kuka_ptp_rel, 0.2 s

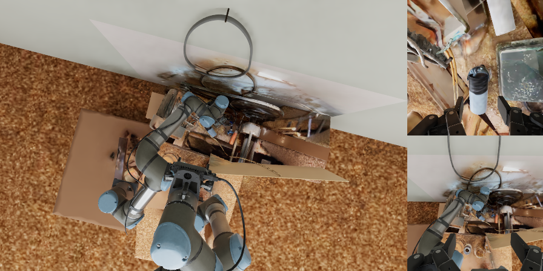R joints -43 -80 -41 -129 70 42, 379 -175 821, 49 -1 -87, 1 -100 2, 88. L joints -116 -148 -50 -93 84 -77, 589 -216 92, -34 8 -94, 73 -61 -31, 58. Camera 443 -186 1488, 4 0 -100, 24 -97 1

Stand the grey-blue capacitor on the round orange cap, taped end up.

R: GRIP(87.6)
L: PTP_REL {A1 -0.07, A2 -0.04, A3 -0.78, A4 0.81, A5 -0.06, A6 -0.16}
